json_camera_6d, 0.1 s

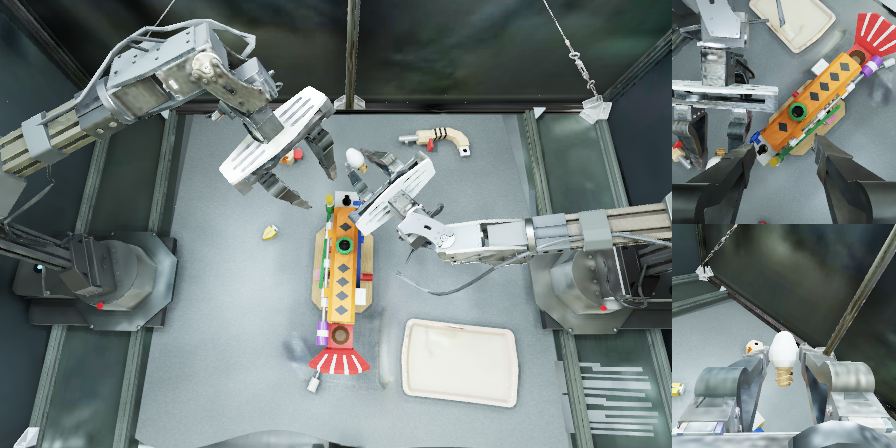R 35 -106 656, -53 -61 59, 75 -66 -1, 25. L -26 -50 534, 42 49 76, -72 69 -5, 42. Camera 828, 0 -32 -95
{"right": {"position": [0.035, -0.106, 0.656], "rotation": [-0.397, -0.442, -0.805, 0.750, -0.662, -0.007], "gripper": 0.025}, "left": {"position": [-0.026, -0.050, 0.534], "rotation": [0.556, 0.528, -0.643, -0.718, 0.695, -0.050], "gripper": 0.042}}

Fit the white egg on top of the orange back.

{"right": {"position": [0.036, -0.110, 0.655], "rotation": [-0.396, -0.430, -0.812, 0.748, -0.663, -0.014], "gripper": 0.000}, "left": {"position": [-0.021, -0.058, 0.528], "rotation": [0.651, 0.359, -0.669, -0.618, 0.762, -0.193], "gripper": 0.043}}
